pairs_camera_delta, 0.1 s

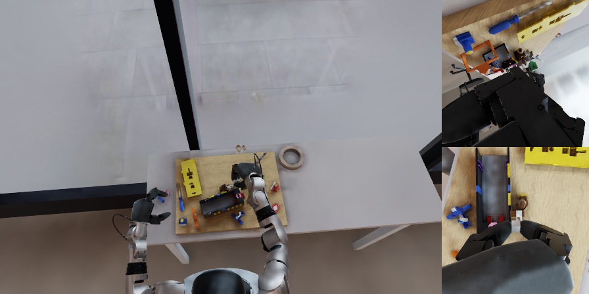R 59 136 1141, -41 55 73, -30 -83 46, 10, tips -10 69 124, -10 87 122, -47 34 57. L -195 204 1059, 88 -8 46, -14 -99 8, 54, tips 30 45 121, 32 108 127, 51 33 44. Camera 1173, -2 -49 -87

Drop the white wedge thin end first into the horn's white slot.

R: position x=-9 y=+0 z=+1 rotation rx=-0.6 ry=-2.3 rz=+0.2 grip=-10 index index_x=+0 index_y=+0 index_z=+0 | L: position x=+0 y=+0 z=+0 rotation rx=+0.0 ry=+0.0 rz=+0.1 grip=+6 thumb thumb_x=+0 thumb_y=+1 thumb_z=+0 index index_x=+0 index_y=-1 index_z=+0
